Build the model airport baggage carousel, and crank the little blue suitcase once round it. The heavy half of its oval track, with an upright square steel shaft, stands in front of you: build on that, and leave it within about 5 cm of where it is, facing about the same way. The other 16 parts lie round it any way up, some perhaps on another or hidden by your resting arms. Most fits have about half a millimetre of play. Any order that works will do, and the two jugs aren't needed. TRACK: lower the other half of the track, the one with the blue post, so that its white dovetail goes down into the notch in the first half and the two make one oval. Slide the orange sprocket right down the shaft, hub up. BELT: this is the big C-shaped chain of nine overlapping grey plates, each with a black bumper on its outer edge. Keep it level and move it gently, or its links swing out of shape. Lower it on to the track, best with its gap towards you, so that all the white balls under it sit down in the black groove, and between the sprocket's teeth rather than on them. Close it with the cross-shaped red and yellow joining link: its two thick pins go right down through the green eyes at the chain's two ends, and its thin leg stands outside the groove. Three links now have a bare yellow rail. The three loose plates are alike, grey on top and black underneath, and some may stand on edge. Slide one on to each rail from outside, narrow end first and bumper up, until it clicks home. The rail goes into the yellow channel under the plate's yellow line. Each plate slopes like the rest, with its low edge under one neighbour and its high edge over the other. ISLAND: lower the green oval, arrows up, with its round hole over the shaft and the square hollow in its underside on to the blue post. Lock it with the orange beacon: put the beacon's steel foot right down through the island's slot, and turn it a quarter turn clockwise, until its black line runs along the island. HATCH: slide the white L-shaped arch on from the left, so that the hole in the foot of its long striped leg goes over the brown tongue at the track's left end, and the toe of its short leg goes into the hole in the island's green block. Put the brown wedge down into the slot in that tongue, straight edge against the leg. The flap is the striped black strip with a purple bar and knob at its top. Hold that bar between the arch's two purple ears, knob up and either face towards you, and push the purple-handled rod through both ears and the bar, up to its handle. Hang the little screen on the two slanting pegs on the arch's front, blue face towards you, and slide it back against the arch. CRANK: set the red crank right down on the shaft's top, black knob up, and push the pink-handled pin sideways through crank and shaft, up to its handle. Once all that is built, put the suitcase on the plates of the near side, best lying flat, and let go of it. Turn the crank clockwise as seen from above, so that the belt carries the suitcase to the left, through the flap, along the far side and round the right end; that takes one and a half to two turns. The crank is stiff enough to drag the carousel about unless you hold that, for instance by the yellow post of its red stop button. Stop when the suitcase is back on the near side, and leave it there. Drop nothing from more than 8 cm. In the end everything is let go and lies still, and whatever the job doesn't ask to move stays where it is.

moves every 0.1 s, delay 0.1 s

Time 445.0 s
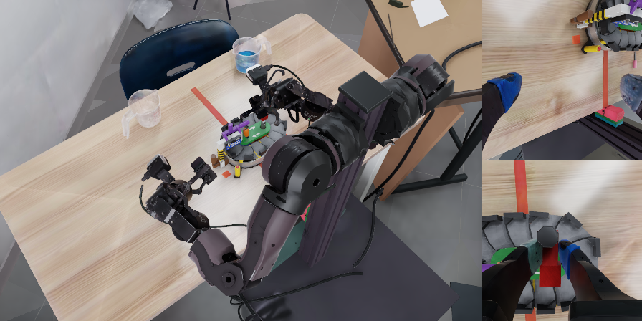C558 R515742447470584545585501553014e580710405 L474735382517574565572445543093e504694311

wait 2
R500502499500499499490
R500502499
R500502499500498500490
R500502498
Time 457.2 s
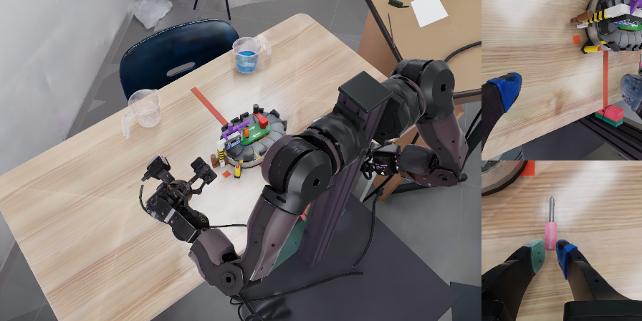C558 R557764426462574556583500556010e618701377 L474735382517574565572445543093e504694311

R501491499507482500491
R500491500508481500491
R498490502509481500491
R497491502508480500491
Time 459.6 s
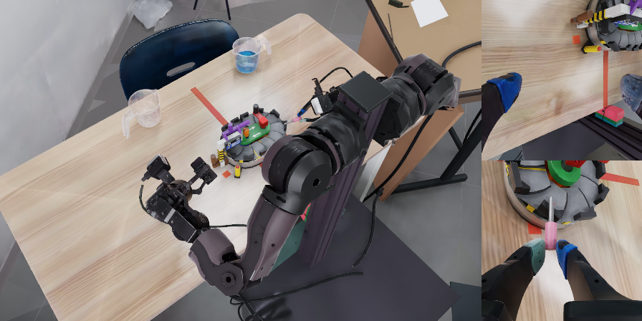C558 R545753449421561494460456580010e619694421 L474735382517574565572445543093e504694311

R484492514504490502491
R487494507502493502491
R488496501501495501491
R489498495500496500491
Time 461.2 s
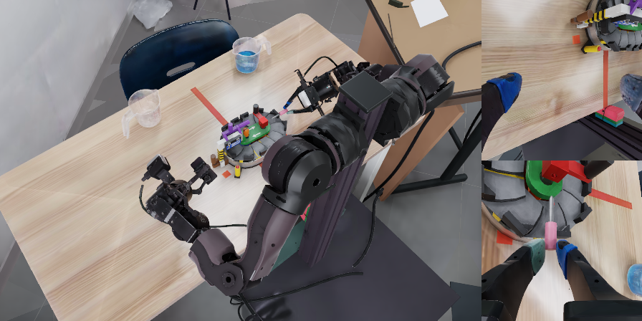C558 R536751452422561488451452573010e610694427 L474735382517574565572445543093e504694311

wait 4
R499499500
R497498499500499501491
R496497499
R495498499499500501491
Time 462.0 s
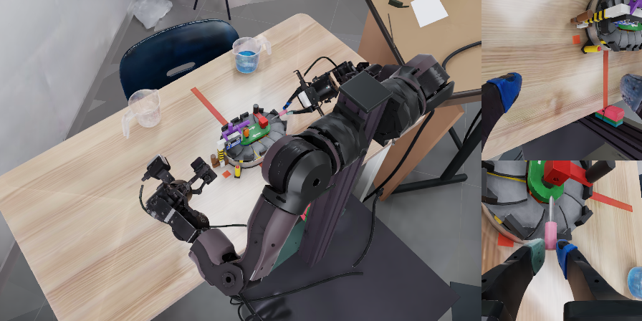C558 R535751452422561486450452572010e609694427 L474735382517574565572445543093e504694311

R495499499
R495499498
R497499499
Re500497504
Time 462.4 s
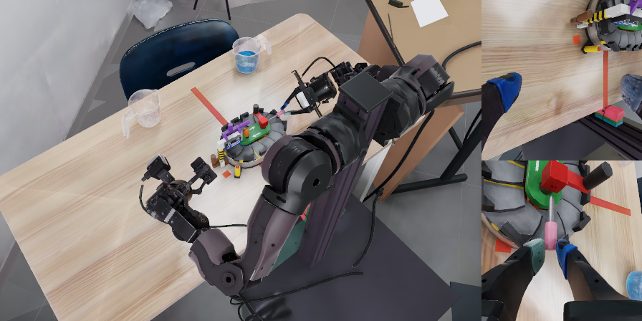C558 R533751451421560486450452572010e609695428 L474735382517574565572445543093e504694311

hold
R500499502
R501498504
R501499503
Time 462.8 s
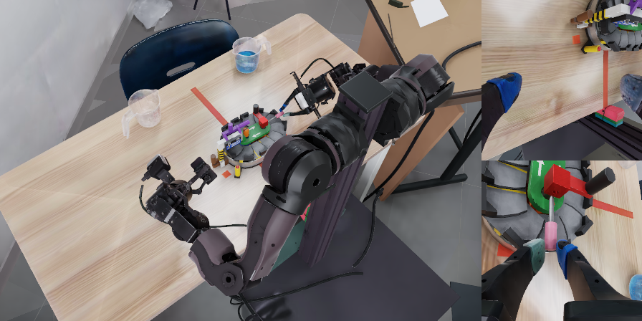C558 R533751450421560485450453572010e609694428 L474735382517574565572445543093e504694311

R501499502
hold
hold
hold
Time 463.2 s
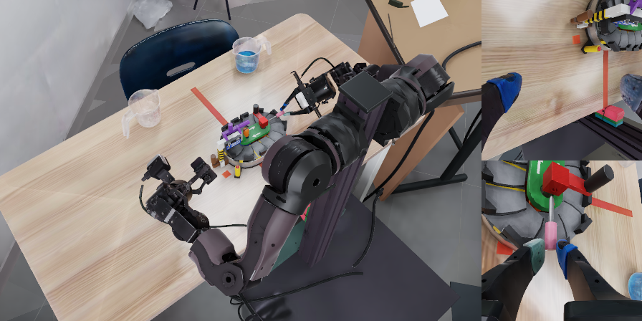C558 R533751450421560485450452572010e609694428 L474735382517574565572445543093e504694311

hold
R500500502
R501500504
R499501502
R496502497
R497502496
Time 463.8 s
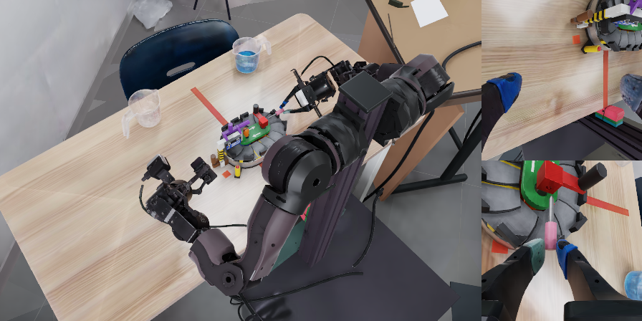C558 R533750452421560486451452572010e608694429 L474735382517574565572445543093e504694311

R499501496
R500501497
R500502497
R500502497
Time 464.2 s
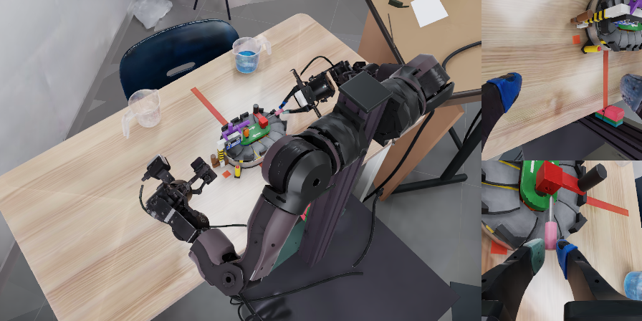C558 R532750452421560486451451572010e608694428 L474735382517574565572445543093e504694311

R500502497
R500502498
R500501498
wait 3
R502501500
R505503500499500501491
R503503498
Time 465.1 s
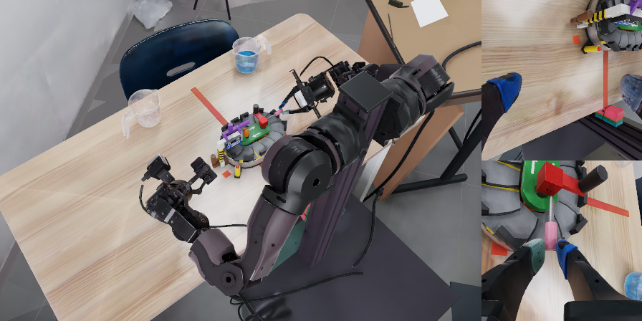C558 R532750451420559485451451572010e608694428 L474735382517574565572445543093e504694311

R500503498
R499502498
R499501498
hold
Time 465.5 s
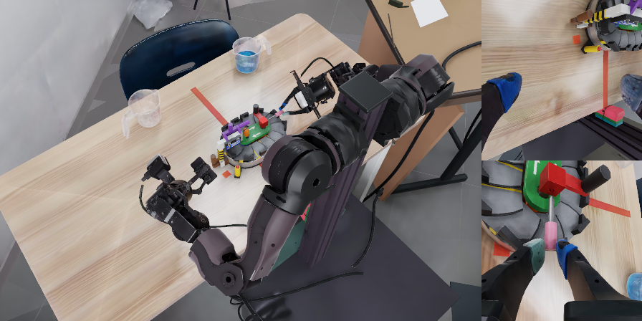C558 R532751451421559485451452573010e608694428 L474735382517574565572445543093e504694311

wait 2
R499500498
R498500498
R498500498
R498500499
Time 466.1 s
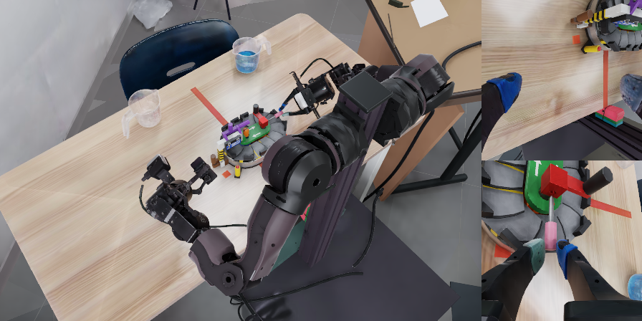C558 R532751450421559485451452573010e608694428 L474735382517574565572445543093e504694311

R498499499
R498499499501500499491
R498499499
R498499499
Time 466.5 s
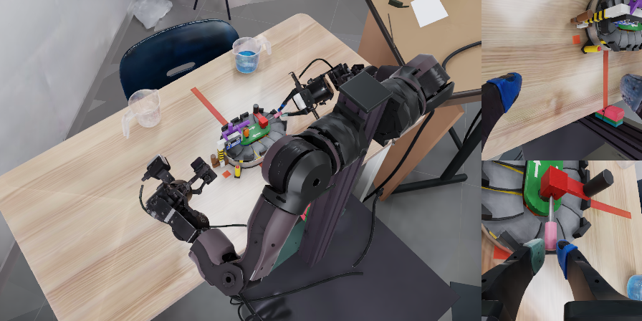C558 R531751450421560487450451572010e608695428 L474735382517574565572445543093e504694311

R497499498
R496499497
R496499497e500497504
R497498497e500496504
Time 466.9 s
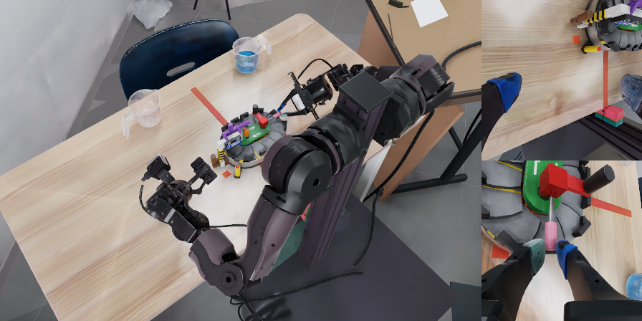C558 R531752450421561488452451573010e608694428 L474735382517574565572445543093e504694311

R498498496
R498498497
R498498497
R497497497
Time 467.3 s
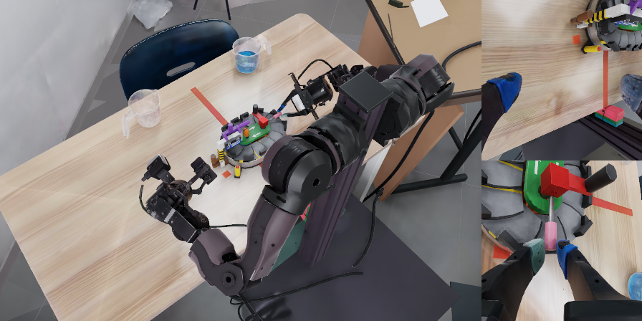C558 R531752450422561488451452572010e608694429 L474735382517574565572445543093e504694311

R498498497
R498498497
R498498497
R498498498
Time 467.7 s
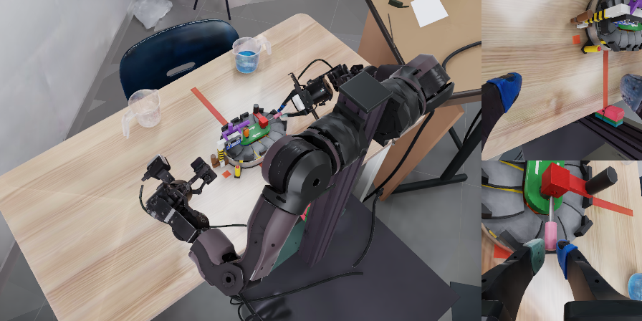C558 R531752450422561487450452572010e608694429 L474735382517574565572445543093e504694311

R497498498
R497498498
R498498498
R498498498
R498499498
R498499498
R498499498
R498499499
R498499499
R498499499
R498499499
R498499499
R498499499
R498499499
R500499501
R503499502
R505500503
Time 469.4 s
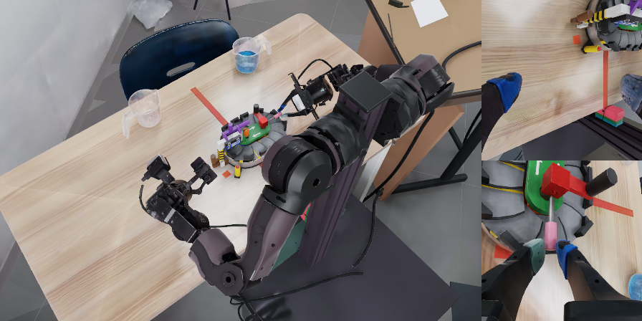C558 R532752450422561486450452572010e608694429 L474735382517574565572445543093e504694311

R507500505
R508501508
R510502511502502498491
R509504512503502498491
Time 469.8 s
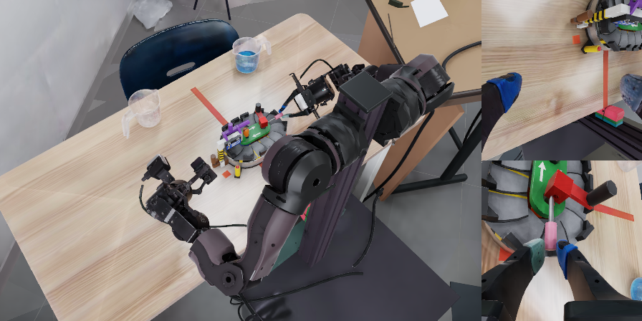C558 R532751448421559483450453573010e608693429 L474735382517574565572445543093e504694311

R509504512503503497491
R509505512503503497491
R509505512503503497491
R509505513503503497491
R509505513503503497491
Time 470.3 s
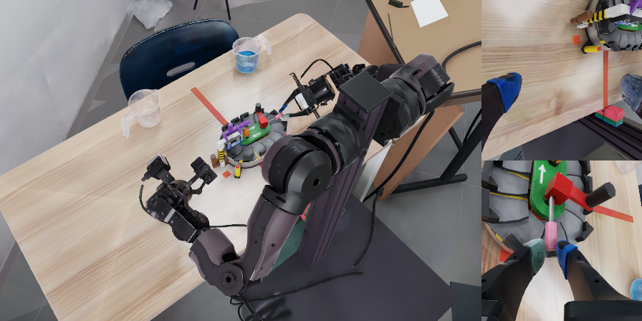C558 R532751448420558483450453573010e608693429 L474735382517574565572445543093e504694311

R508505511503502496491
R507505509503502497491
R505503506502501498491
R504503504
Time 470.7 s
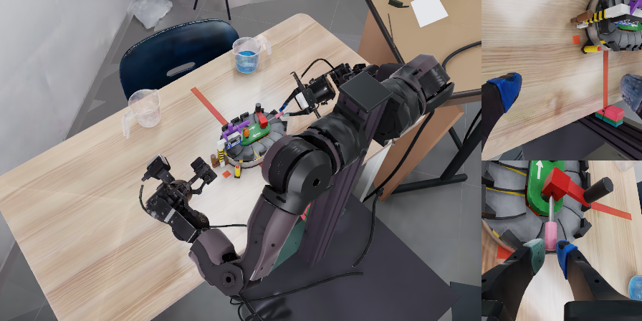C558 R533751450420559485451452573010e609693429 L474735382517574565572445543093e504694311

R503502502
hold
hold
hold
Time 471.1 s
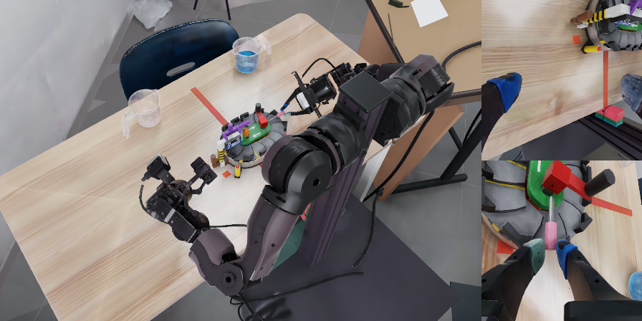C558 R534751451421559485451452573010e609693429 L474735382517574565572445543093e504694311

hold
L504501504501504504500
L509503507503507508500
L516505511505510511500
L520507512504512512500e515511503
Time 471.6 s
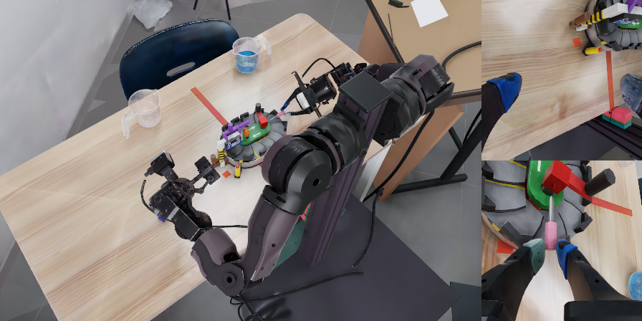C558 R534751451421559485451452573010e609693429 L476735384514573567581453534093e506695312

L521507513504513512500e514511503
L520505515506512512500
L519505514506512513500
L521506513505512512500
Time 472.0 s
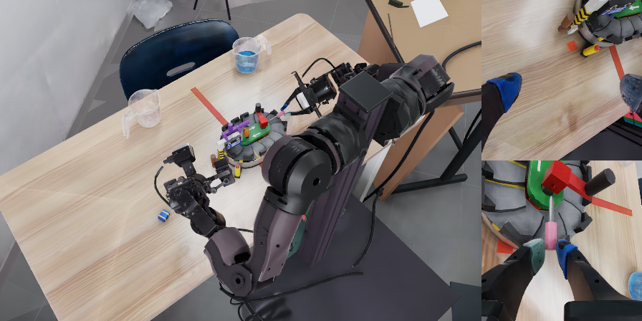C558 R534751451421559485451452573010e609693429 L483737390512571569594468516093e510698312

L521506513505512512500
L521506513506512512500e500497497
L521506513506512512500e496495496
L520508510503513513500
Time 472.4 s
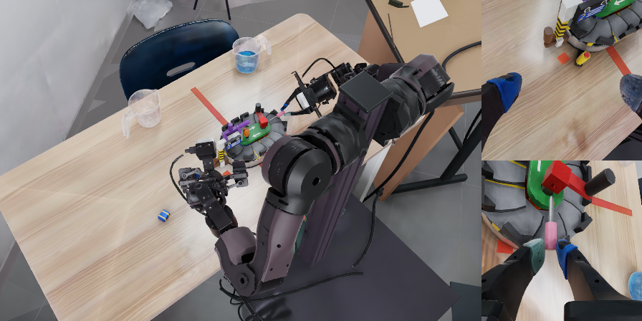C558 R534751451421559485451452573010e609693429 L491740396511567573599486497093e512700313

L519507511504513514500
L520505513505513513500
L520505514506513512500e490497502
L519504515506513513500e486496502
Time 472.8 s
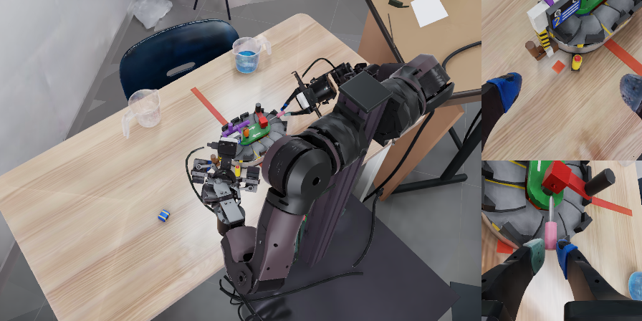C558 R534751451421559485451452573010e609693429 L500742402512563577597509477093e511700313

L517506511504513515500
L517506512505512514500
L517506513505512513500
L518505514505512512500
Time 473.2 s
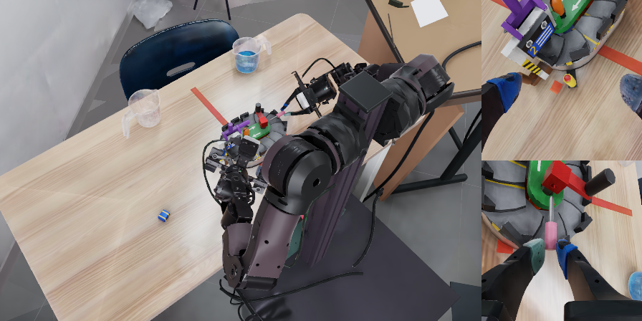C558 R534751451421559485451452573010e609693429 L506744405513561578589528463093e509700315

L516504513505510511500
L515504512505510511500
L514504512504510511500e494504509
L513504512504509510500
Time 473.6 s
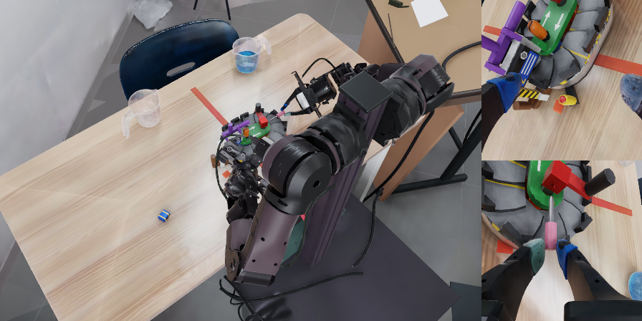C558 R534751451421559485451452573010e609693429 L512747410515558580575546452093e509702319

L513504512505510510500
L514504512505510511500
L516504512505510512500
L517504513505511512500
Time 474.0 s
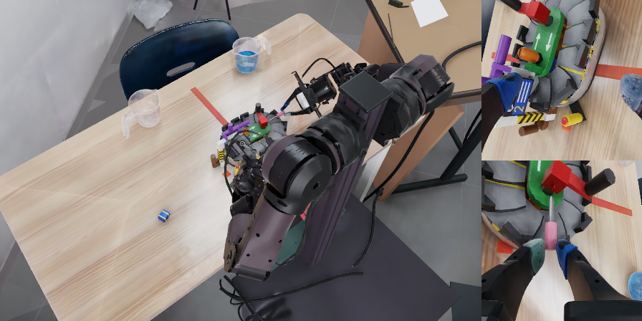C558 R534751451421559485451452573010e609693429 L517748414517556581560559447093e508704322

L517505514505512512500
L516504514505511512500
L511502510504507508500
L509501508503506506500
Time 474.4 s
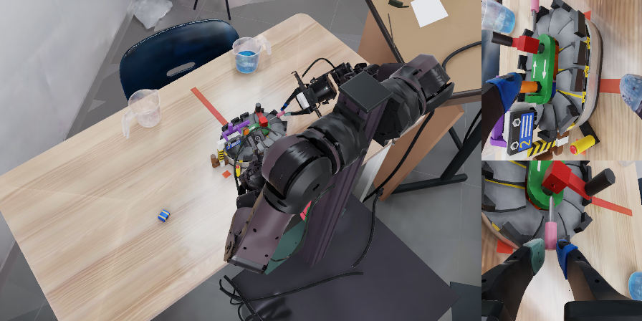C558 R534751451421559485451452573010e609693429 L523750418520554582543570443093e507706327

L508502508503506507500
L509502508503506506500
L508501506503505505500
L504500504502503503500
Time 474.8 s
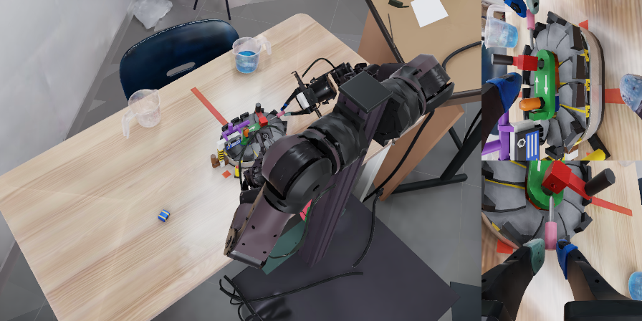C558 R534751451421559485451452573010e609693429 L526751421522553582531576443093e507707329

L504501504501503503500
L505501505502503504500
L507501505502504504500
L506502504502504504500
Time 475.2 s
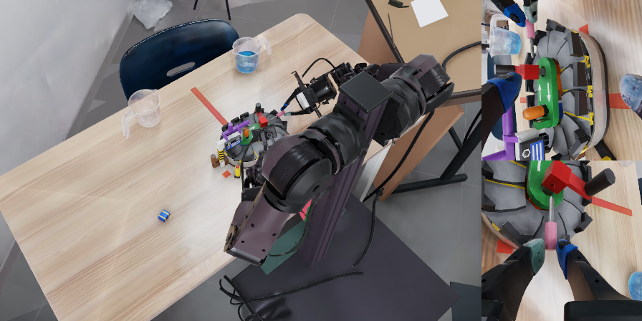C558 R534751451421559485451452573010e609693429 L528752422523553582525578443093e507707331

L503501503501502502500
L502500502
hold
hold
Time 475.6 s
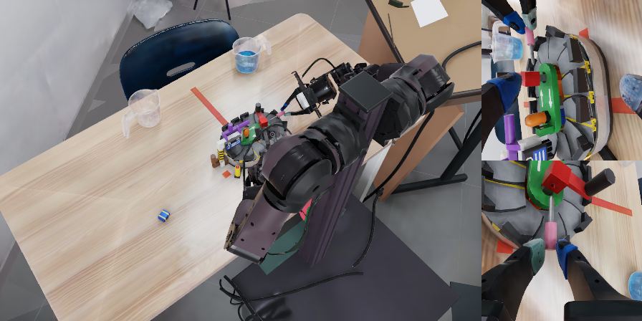C558 R534751451421559485451452573010e609693429 L529752423523552582523579443093e507708332

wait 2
R500500499500501500491
R500500499500502500491
R500499498499502501491
R501501497499503500491
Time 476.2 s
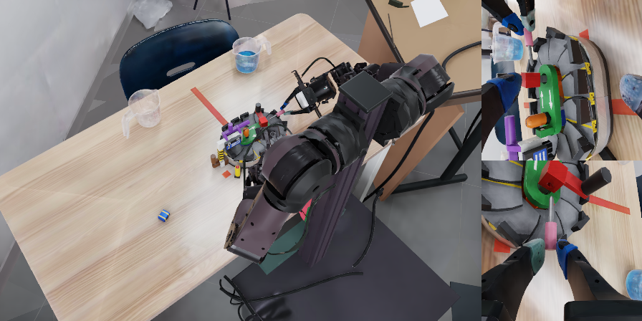C558 R533751451421559487452452573010e609693429 L529752423523552582523579443093e507708332

R501501497500503500491
R501500497500503501491
R501501497
R501501498499503500491
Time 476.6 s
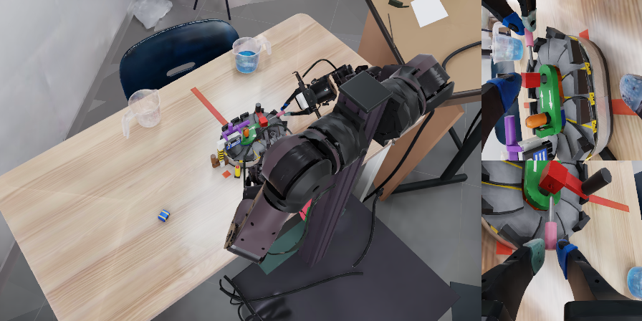C558 R534751450420559490454451575010e611693428 L529752423523552582523579443093e507708332

R501500498499503500491
R501500498500503501491
R501500497
R501501497499503500491
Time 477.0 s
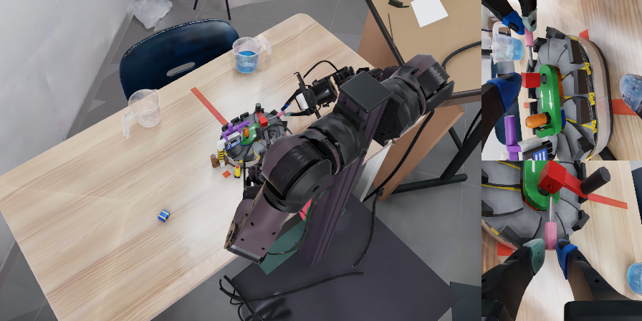C558 R534751450419559492457451576010e612693427 L529752423523552582523579443093e507708332

R501500498499503500491
R501500498499503500491
R501500498500503501491
R500500498500503501491
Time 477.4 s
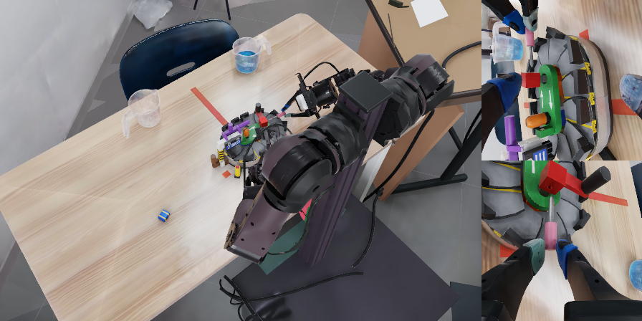C558 R534751450419558495460451578010e613693426 L529752423523552582523579443093e507708332

R501501497
R501500497499503500491
R501500498500504500491
R501500497500503501491
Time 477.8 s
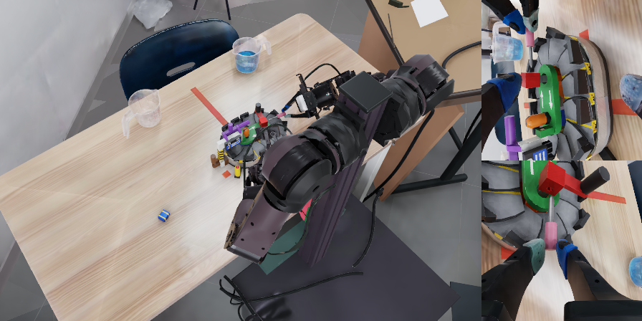C558 R534751449419558498463452579010e614694426 L529752423523552582523579443093e507708332

R501501497499502500491
R501501498499503500491
R500500498
R499501497
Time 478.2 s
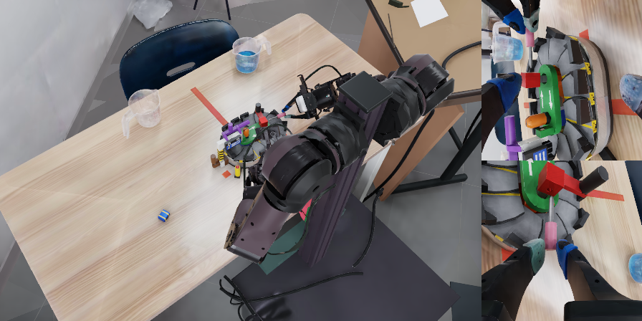C558 R534751448418557499465452580010e614694425 L529752423523552582523579443093e507708332

hold
hold
hold
hold
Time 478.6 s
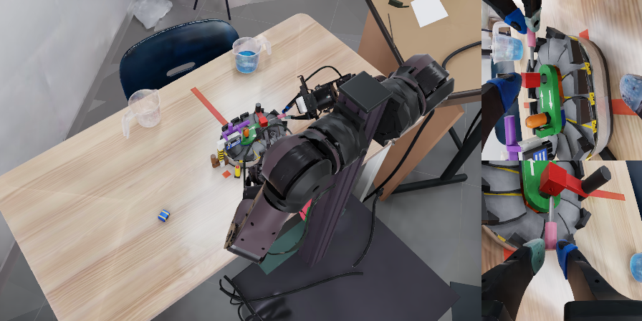C558 R534751448418558499465452581010e615694425 L529752423523552582523579443093e507708332

hold
hold
R502499500
R504499500499500501491
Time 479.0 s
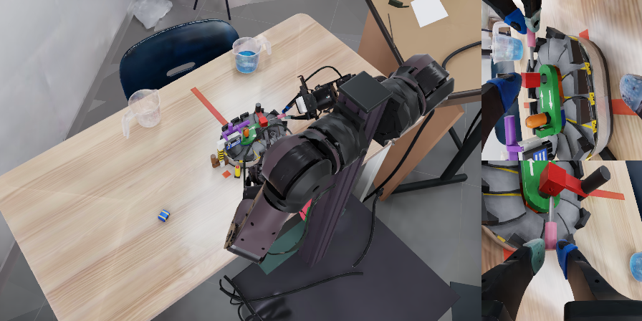C558 R534751448418557500466452581010e615694424 L529752423523552582523579443093e507708332

R500500498
R497501499
R497501499
hold
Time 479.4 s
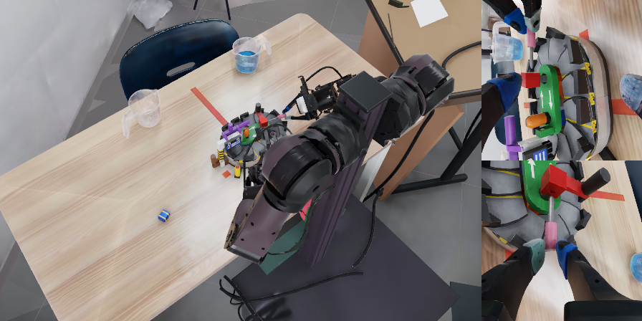C558 R534751447418557499466452581010e615694424 L529752423523552582523579443093e507708332

hold
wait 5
R501501501
R503501502
R503500503500499500491
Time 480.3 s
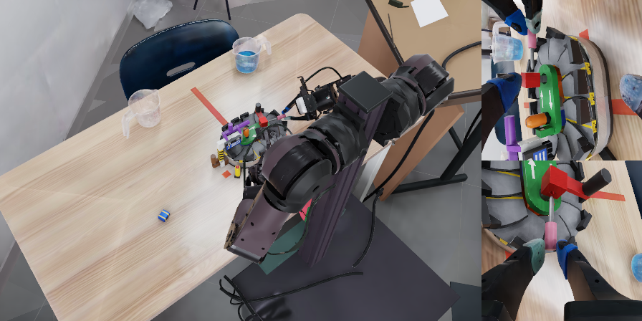C558 R534751447418557499466453581010e615694424 L529752423523552582523579443093e507708332

R504500503
R500500502
R497500500
R497500499
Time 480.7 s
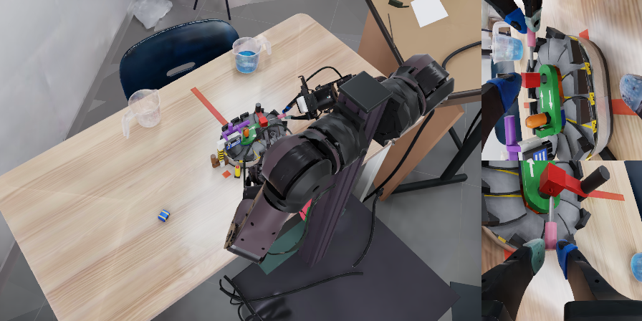C558 R534751448417556499467452581010e614694424 L529752423523552582523579443093e507708332

R498500498
hold
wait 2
R502500500500498500491
R505500501500497501491
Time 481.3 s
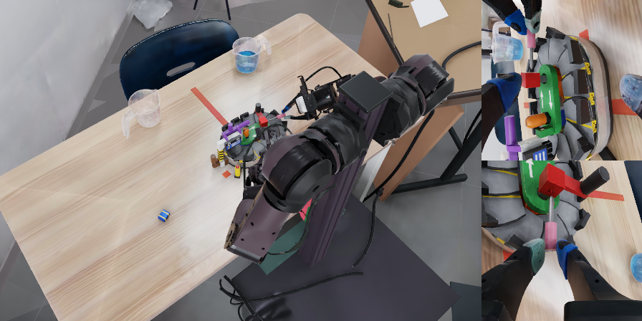C558 R534751448417556498466452581010e614694425 L529752423523552582523579443093e507708332

R502500501
R498501500
R497500499
hold
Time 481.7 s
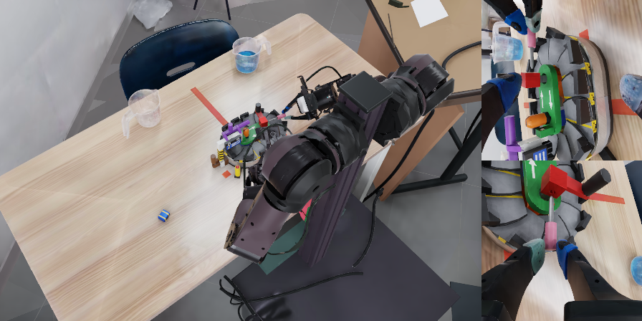C558 R534751448417556497465452581010e614694425 L529752423523552582523579443093e507708332

hold
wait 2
R498499500
R498499499
R497499499
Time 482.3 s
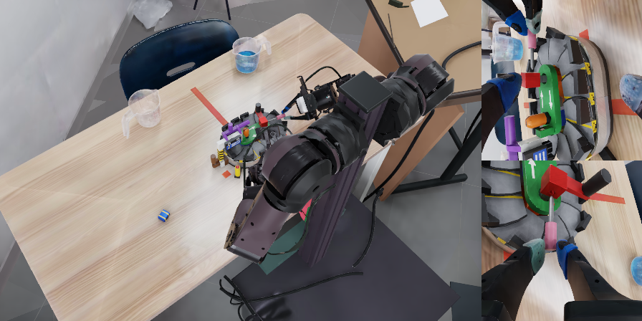C558 R534751448417556497465452580010e614694425 L529752423523552582523579443093e507708332

R497499498
R497499498500500499491
R498499498
R497498498
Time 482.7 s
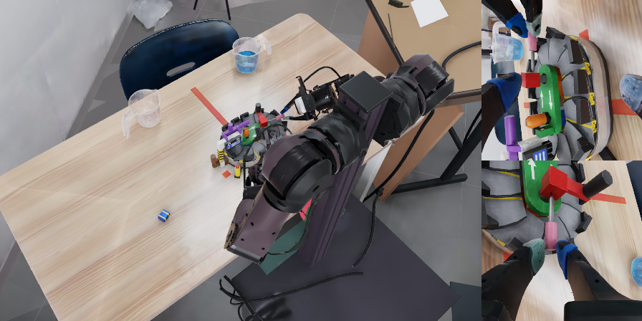C558 R533751447418557498464452580010e613694425 L529752423523552582523579443093e507708332

R497498499
R496499498
R497499498
R498499499
